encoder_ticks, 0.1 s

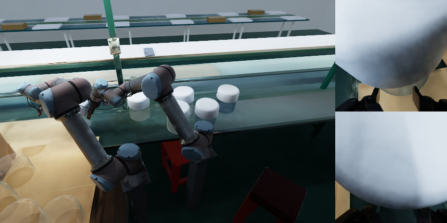R joints 127 -55 86 -148 -80 153, 521 388 128, 26 40 -88, 91 -41 8, 61. L joints 117 -53 70 -92 -117 -30, 589 546 133, 1 -51 -86, -88 40 -24, 60. Camera -662 319 969, 72 -33 -61, -41 -91 0
3492,1420,3026,361,1135,3794,61,3382,1450,2841,1002,714,1703,60

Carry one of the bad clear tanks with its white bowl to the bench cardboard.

3495,1439,2989,373,1139,3783,60,3393,1470,2810,1021,715,1704,60
